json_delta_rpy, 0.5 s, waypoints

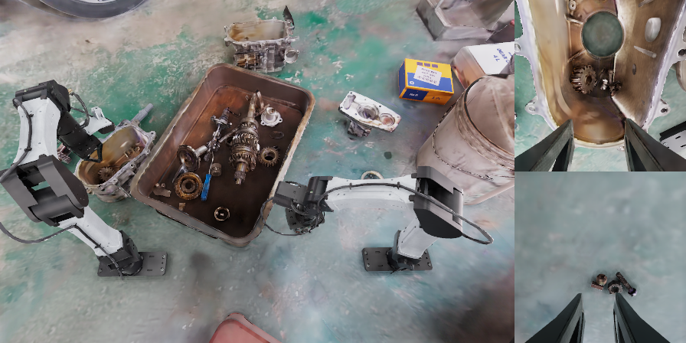R 106 -110 50, 2 5 -100, 18 -98 -5, 27. L 291 511 180, 0 0 -100, -58 -81 0, 44. Camera -170 23 928, 47 0 -88, -2 -100 0

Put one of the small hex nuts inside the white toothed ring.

{"right": {"position": {"x": 2.9, "y": -0.6, "z": -21.4}, "rotation": {"roll": -2.6, "pitch": -0.1, "yaw": 0.0}, "grip": 0.20}, "left": {"position": {"x": 0.0, "y": 0.0, "z": -0.2}, "grip": 0.44}}
